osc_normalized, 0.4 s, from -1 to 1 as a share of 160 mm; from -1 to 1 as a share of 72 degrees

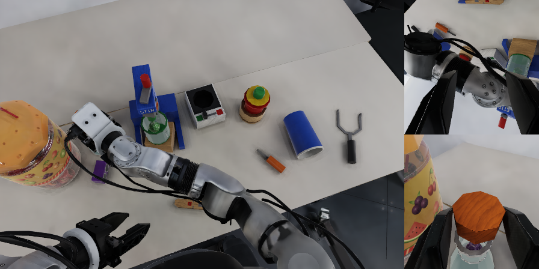R 435 133 138, 84 48 -25, 50 -87 0, 42. L 171 71 209, 26 -62 -74, 63 69 -36, 43. Camera 90 -20 680, 37 -14 -92, -35 -94 0

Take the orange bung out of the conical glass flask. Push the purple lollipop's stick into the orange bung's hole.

[-0.001, 0.003, -0.003, 0.000, 0.000, 0.000, 0.32, 0.000, 0.000, 0.000, 0.000, 0.000, 0.000, -0.05]
